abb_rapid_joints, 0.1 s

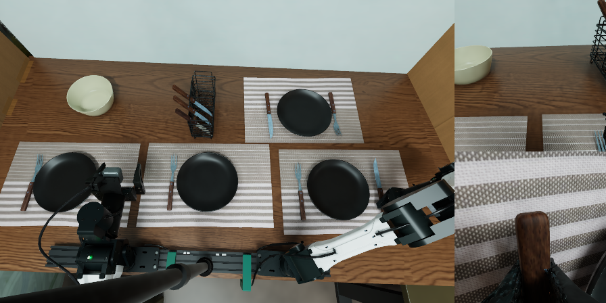R joints -60 137 107 -80 -4 115, 189 -570 26, -10 33 -94, -2 94 34, 15. L joints 1 3 2 -8 -1 3, 242 258 171, 98 5 -17, 4 -100 -7, 92. Camera 22 -50 861, 38 0 -92, 3 -100 1
T_ROB_R: MoveAbsJ [-59.9,137.2,107.2,-79.8,-4.0,115.4], vmax, fine, tool0;
T_ROB_R: g_MoveTo 14.6;
T_ROB_L: MoveAbsJ [1.2,3.1,1.8,-8.0,-1.4,3.0], vmax, fine, tool0;
T_ROB_L: g_MoveTo 91.7;

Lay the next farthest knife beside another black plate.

T_ROB_R: MoveAbsJ [-60.1,138.0,106.4,-79.2,-4.2,114.6], vmax, fine, tool0;
T_ROB_R: g_MoveTo 0.0;
